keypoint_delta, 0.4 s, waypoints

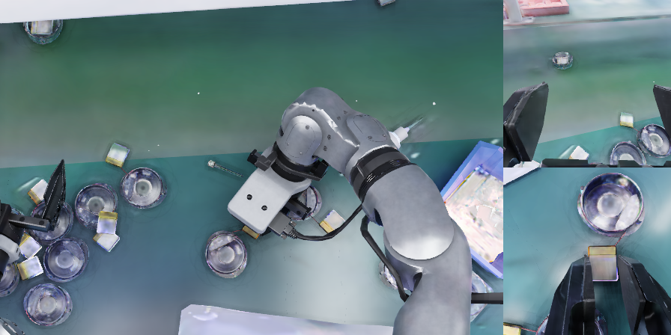R 6 934 141, -35 79 -50, -81 2 59, 20. L -242 804 185, 20 30 93, 98 -5 -19, 80. Camera 952, 0 98 22, 100 0 0

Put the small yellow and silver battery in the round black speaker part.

R504478477460499524482499528 L500500500
